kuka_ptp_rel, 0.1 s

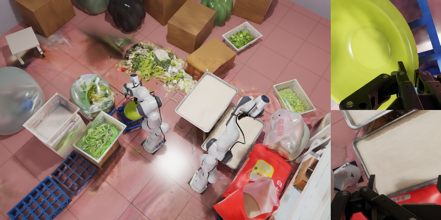R joints -30 -6 23 -71 14 59 111, 428 -277 623, -10 19 -98, 91 -37 -17, 88. L joints 26 -6 40 -138 13 114 110, 128 675 175, -26 -23 -94, 76 56 -35, 13. Camera -732 -401 2611, 36 29 -89, 64 -77 1

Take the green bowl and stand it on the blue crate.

R: GRIP(88.4)
L: PTP_REL {A1 0.05, A2 -0.13, A3 -0.01, A4 -0.11, A5 0.09, A6 0.14, A7 0.04}
L: GRIP(0.4)
